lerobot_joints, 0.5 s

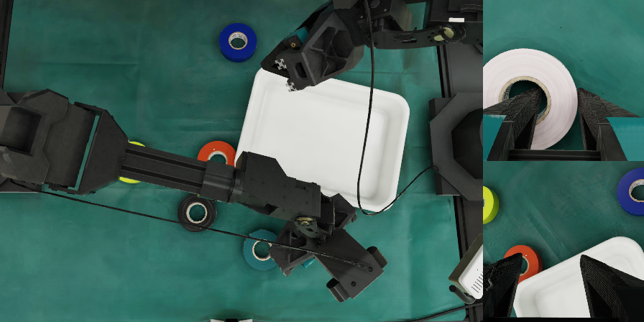R joints -12 -12 30 1 29 35, 84 -58 219, 13 67 -73, 71 -58 -40, 43. L joints -12 57 -45 -19 59 47, -187 -152 17, -35 -27 -90, -62 79 0, 26. Camera -137 3 676, 16 -3 -99, 1 -100 3
{"right_j1.pos": -11.9, "right_j2.pos": -12.4, "right_j3.pos": 30.1, "right_j4.pos": 0.8, "right_j5.pos": 29.2, "right_j6.pos": 34.5, "right_grip.pos": 64, "left_j1.pos": -11.7, "left_j2.pos": 56.8, "left_j3.pos": -45.5, "left_j4.pos": -18.8, "left_j5.pos": 59.2, "left_j6.pos": 47.2, "left_grip.pos": 39}

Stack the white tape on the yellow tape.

{"right_j1.pos": -15.2, "right_j2.pos": -3.5, "right_j3.pos": 19.9, "right_j4.pos": 1.2, "right_j5.pos": 39.4, "right_j6.pos": 42.9, "right_grip.pos": 64, "left_j1.pos": -11.1, "left_j2.pos": 45.1, "left_j3.pos": -36.5, "left_j4.pos": -19.4, "left_j5.pos": 61.0, "left_j6.pos": 49.2, "left_grip.pos": 15}
